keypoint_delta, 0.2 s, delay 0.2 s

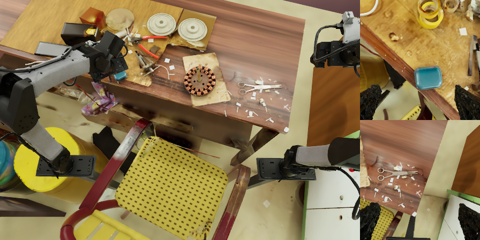R 450 590 427, 0 90 44, 100 0 0, 94. L -270 796 526, -14 87 47, 91 -8 41, 90. Camera 888, 1 93 36, 100 -1 0

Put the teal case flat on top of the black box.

L522510515484487518501495507
